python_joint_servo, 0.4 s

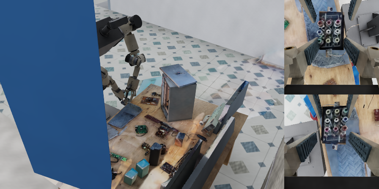R joints 20 108 120 81 21 -23 -97, 199 22 127, -2 44 -90, 98 -16 -9, 61. L joints 15 97 -24 -94 -36 90 25, 209 75 127, -9 -37 -92, -98 18 2, 47. Camera 1230 -1235 1304, -46 68 -56, 83 56 0
right.servo_j([0.344, 1.886, 2.089, 1.415, 0.367, -0.398, -1.700])
right.gripper.move(0.061)
left.servo_j([0.269, 1.688, -0.411, -1.637, -0.628, 1.573, 0.436])
left.gripper.move(0.047)

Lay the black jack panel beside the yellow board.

right.servo_j([0.368, 1.853, 2.130, 1.481, 0.391, -0.436, -1.747])
right.gripper.move(0.067)
left.servo_j([0.266, 1.688, -0.415, -1.646, -0.630, 1.584, 0.433])
left.gripper.move(0.033)
